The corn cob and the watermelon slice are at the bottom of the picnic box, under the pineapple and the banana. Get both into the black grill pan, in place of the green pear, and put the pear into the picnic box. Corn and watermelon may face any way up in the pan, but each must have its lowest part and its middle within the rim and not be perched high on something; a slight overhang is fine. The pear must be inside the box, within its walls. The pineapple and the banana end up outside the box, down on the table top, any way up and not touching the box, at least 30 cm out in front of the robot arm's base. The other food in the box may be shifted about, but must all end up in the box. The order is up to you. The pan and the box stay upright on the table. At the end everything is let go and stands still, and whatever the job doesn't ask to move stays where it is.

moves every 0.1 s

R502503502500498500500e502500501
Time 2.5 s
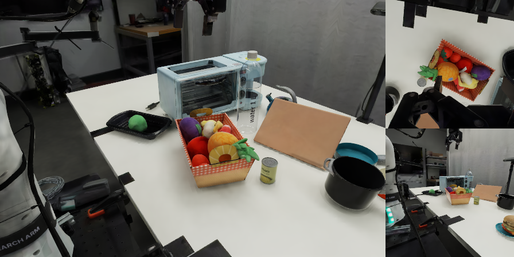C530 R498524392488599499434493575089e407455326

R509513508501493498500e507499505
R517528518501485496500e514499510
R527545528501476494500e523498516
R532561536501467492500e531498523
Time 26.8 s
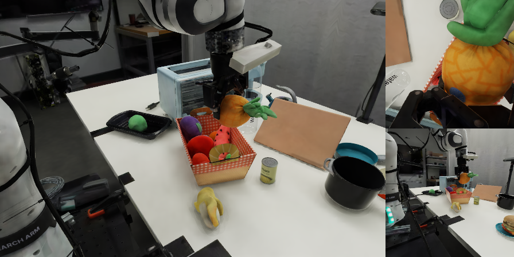C530 R520577402507600507425510434080e428457339

R497496498
R498496498
R498497499
hold
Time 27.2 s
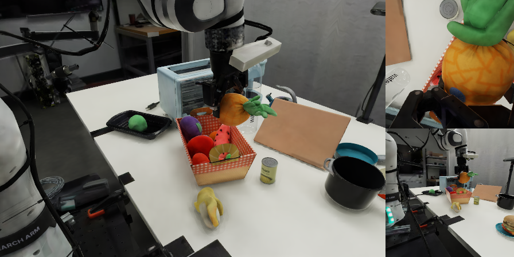C530 R520575401507600507426510434080e427456338

hold
R499502499
R499502499
R499502499
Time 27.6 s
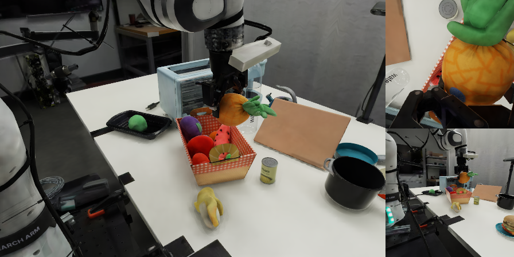C530 R520575401507600507426510434080e427456338

hold
hold
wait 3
R507500492501500501490
R513501482502499502490
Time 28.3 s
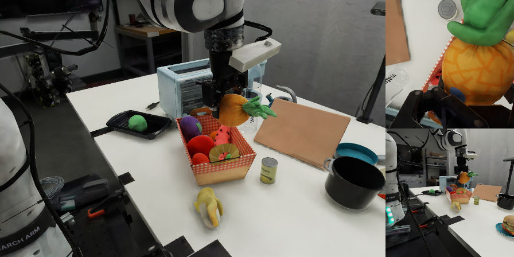C530 R520576400506600507426509434080e427456337

R521501471504499504490
R525502464505500506490
R526502463505500507490
R526502464504500508490
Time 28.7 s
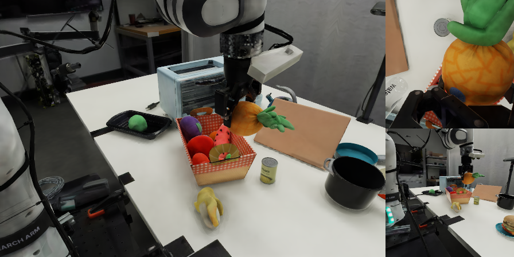C530 R526576388503599512426510434080e429456336

R528502467504499508490
R530503470504499508490
R532506469504499508490
R533508468504499508490
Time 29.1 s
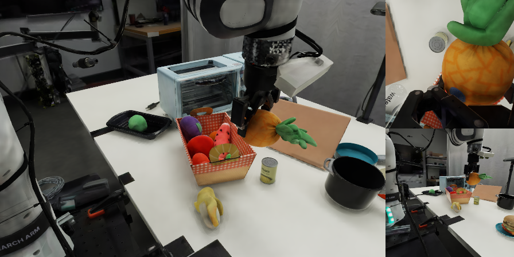C530 R532576376496599516426508434080e432457336

R529509475503499507490
R528513478503499508490
R526517480504499508490
R525524483503499507490
